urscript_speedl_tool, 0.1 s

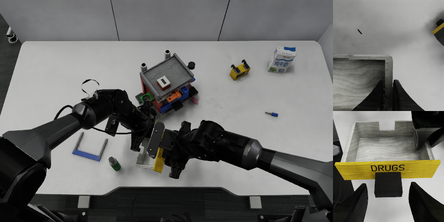R 9 698 205, -33 93 16, 24 -8 97, 44. L -41 736 272, 41 91 -3, 24 -8 97, 7. Camera 840, 0 90 43, 100 0 0

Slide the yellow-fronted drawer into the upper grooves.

speedl(in_tool([-0.001, -0.001, 0.026, 0.00, 0.00, 0.00]), a=5) # right
rq_move(141) # right
speedl(in_tool([0.000, 0.000, 0.000, 0.00, 0.00, 0.00]), a=5) # left
rq_move(255) # left
